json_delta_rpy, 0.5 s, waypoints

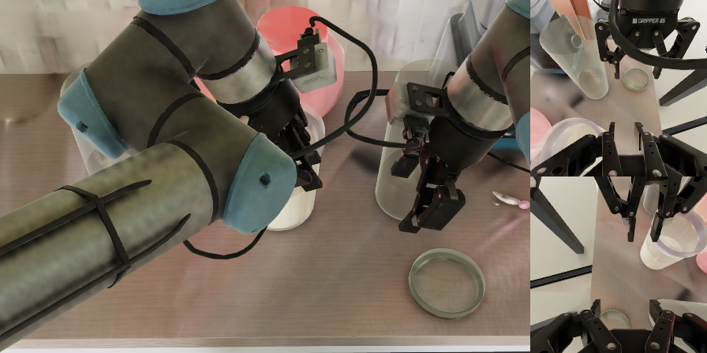R 508 -165 164, 0 30 -96, 100 0 0, 76. L 537 -52 187, 0 -42 -91, -100 0 0, 33. Camera 12 0 861, 61 0 -79, -1 -100 -1

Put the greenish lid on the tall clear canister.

{"right": {"position": {"x": -6.3, "y": -32.8, "z": -24.3}, "rotation": {"roll": 0.9, "pitch": 0.1, "yaw": 0.0}}, "left": {"position": {"x": -15.0, "y": -28.3, "z": -27.8}, "rotation": {"roll": 0.5, "pitch": 0.1, "yaw": 0.0}, "grip": 0.50}}
